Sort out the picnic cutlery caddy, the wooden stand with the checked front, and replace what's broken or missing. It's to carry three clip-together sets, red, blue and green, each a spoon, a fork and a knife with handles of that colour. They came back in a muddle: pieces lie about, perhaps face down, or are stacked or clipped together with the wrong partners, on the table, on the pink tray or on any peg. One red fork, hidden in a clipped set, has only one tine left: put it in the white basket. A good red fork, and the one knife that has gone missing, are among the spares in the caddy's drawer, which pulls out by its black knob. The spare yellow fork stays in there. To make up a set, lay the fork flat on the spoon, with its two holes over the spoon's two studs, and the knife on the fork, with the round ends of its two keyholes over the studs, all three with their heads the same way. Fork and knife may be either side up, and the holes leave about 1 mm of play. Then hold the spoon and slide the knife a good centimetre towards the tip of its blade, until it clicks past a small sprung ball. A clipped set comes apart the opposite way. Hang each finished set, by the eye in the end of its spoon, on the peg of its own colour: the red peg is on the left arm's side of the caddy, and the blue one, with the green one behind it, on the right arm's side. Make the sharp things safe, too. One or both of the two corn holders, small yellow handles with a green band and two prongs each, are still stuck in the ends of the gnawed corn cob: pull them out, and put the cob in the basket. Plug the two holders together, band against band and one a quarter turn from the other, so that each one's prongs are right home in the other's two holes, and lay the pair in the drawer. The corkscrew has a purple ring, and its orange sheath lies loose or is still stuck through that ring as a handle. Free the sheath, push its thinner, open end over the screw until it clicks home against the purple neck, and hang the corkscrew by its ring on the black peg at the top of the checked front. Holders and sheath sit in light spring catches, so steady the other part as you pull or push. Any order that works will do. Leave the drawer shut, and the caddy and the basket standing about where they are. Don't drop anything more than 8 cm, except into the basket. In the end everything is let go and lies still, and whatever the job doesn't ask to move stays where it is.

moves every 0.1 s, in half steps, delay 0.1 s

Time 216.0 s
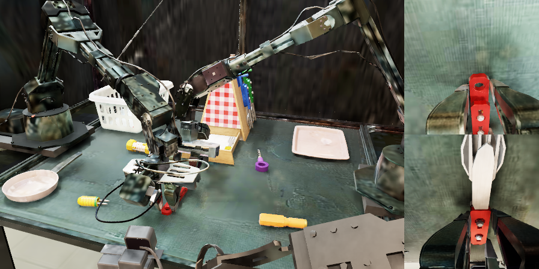C523 R487602418491597478595501468021 L481604400499600508406497534022

R496502491 L503500505
R496502491 L507500512
R497502487 L511500515
R498502485 L511500515
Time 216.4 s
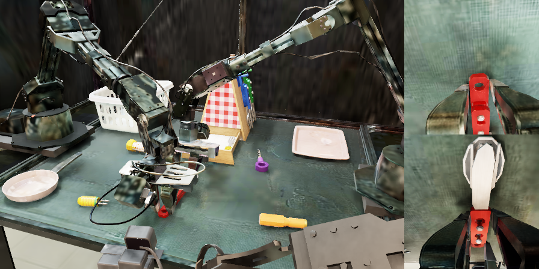C523 R486602418491597479595502468021 L480604398499600508406497535022

R498502485 L511500515
R498502485 L509500515
R497500487 L509500513
R497500487 L509500513
R499502489 L507500512
R499500489 L508500510
R499500489 L508500510
R498502491 L506500510
R500502492 L506500510
R498500491 L506500508
R498500491 L506500510
R498500491 L504500507
R498500493 L504500507
R498500493 L504500507
R500502494 L504500507
R500502494 L504500507
R500502494 L504500507
R500502500500500500515 L506498508
R500502506500500500515 L506498508
R499500504500500500512 L505500505
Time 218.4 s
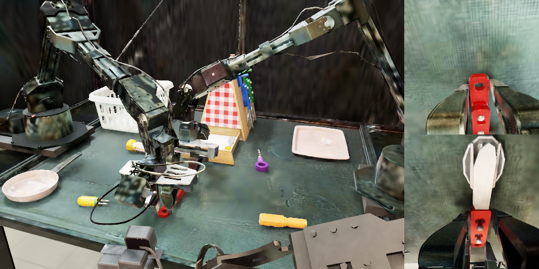C523 R486603417491597478595501468028 L480604399499600508406497534022

R500494515 L494500492
R499492520 L481500477500506500490
R499492520 L476500471500508500490
R499492520 L480500474500506500490
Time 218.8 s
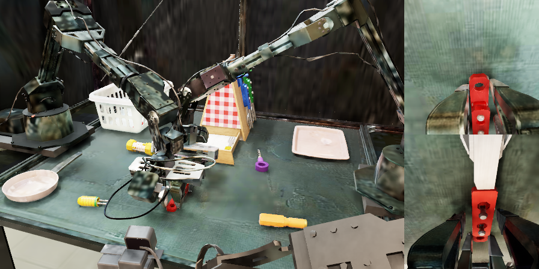C523 R486604416492597478595501469035 L483604403499600509405497531022

R499492520 L483500477
R499492518 L491500487
R500492515
R498492510
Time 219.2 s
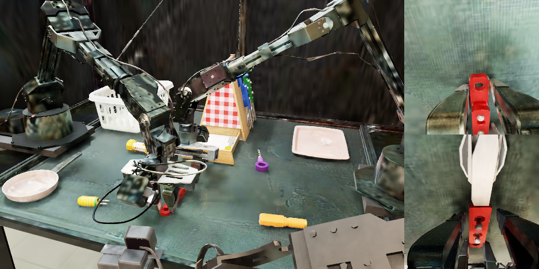C523 R486604417492597478595501469035 L480604400500600509406497534022

R499494506
R497494503
R498494500
R498494501
R498494501
hold
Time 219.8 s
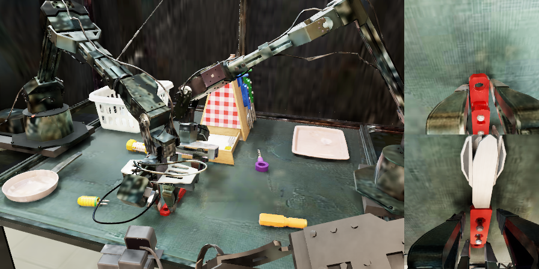C523 R486603418492597478595501468035 L480604400500600509406497534022

hold
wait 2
R502470507 L500492500
R507442514 L498484500
R507422520 L498478500
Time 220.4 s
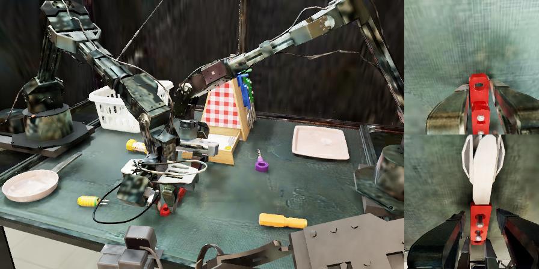C523 R487600418492597478595501469035 L480604400499600509406496534022

R504444516 L502478499
R538448495 L503452503495498497490
R571444479 L500426506489494493490
R584472470 L502412517484488490490
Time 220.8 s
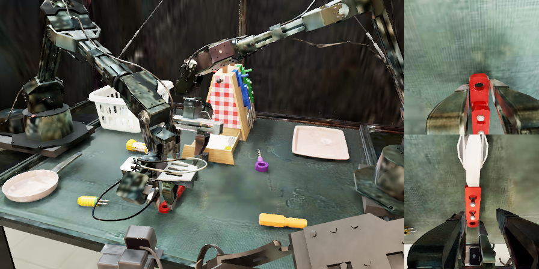C523 R490588420490597478595502469035 L480601400499600509406496533022

R584512468 L499420527482482489490
R581542467 L500430531480480489490
R556536473 L498450522485488492490
R530524481 L498444524482486491490
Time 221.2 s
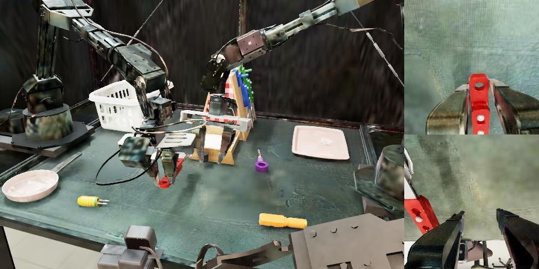C523 R503587417490597479594503467035 L480589404504600499403504523022

R514516487 L494434532478480488490
R509514488 L497436528480480489490
R509514490 L498436532480480489490
R507514489 L493434535478478488490
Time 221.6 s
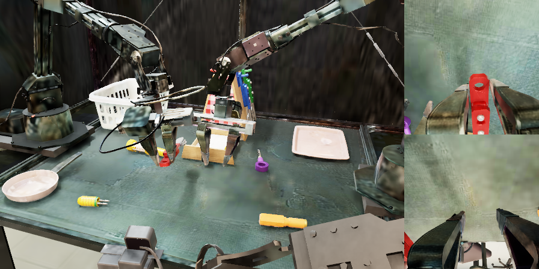C523 R505588416490597479594503467035 L480578409511599488401512510022

R504512491 L495442530480482489490
R503510495 L496438532478480488490
R503510497 L495436536476478488490
R502508499 L497444530480482489490
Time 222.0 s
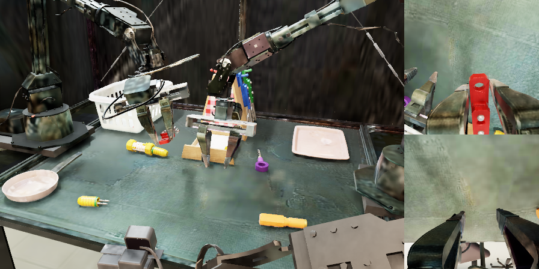C523 R506588415490597479595502468035 L479569414519596478402518498022

R502506500 L499446537480480489490
L496444542478476488490
L499454537482480491490
L501456544480480491490
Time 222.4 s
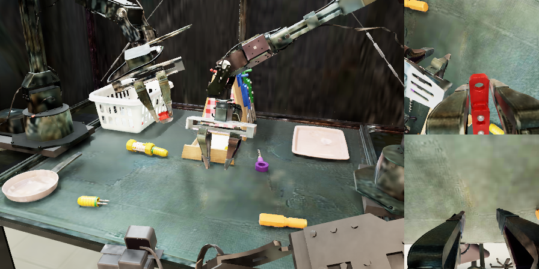C523 R506589415491597478595502468035 L479557422530590469405525480022

L501458552478478488490
L501466544480480489490
L504470549480480491490
L506474557478478490490
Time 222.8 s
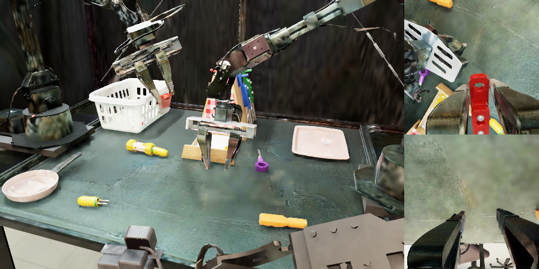C523 R506589415491597478595502468035 L479551429539584463409527468022

L507478553482482491490
L510484560482482489490
L509488564482480491490
L511490565482480491490
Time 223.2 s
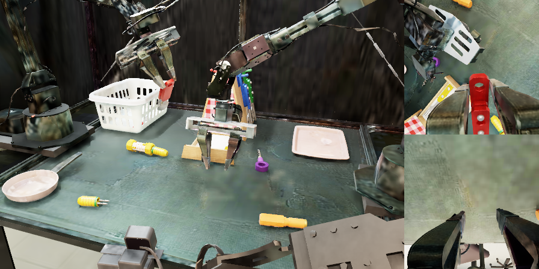C523 R506589415491597478595502468035 L480546439548577458416528454022

L513498569482480491490
L514506574482482491490
L517510581481480493490
L511510554486486497490
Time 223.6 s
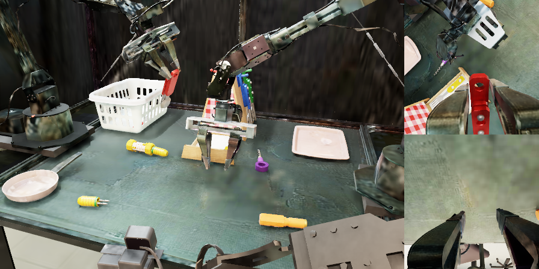C523 R506589415491597478595502468035 L483544452558569456423528442022

L512514552486486497490
L512520557485486494490
L518520577483482494490
L512520557486486497490
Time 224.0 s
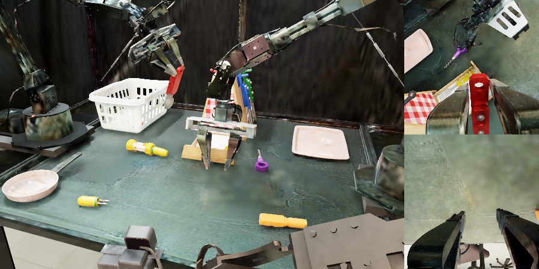C523 R506589415491597478595502468035 L485545463565562456430526434022

L513522555486486499490
L514526557484488498490
L516530576480484497490
L512526559484486500490
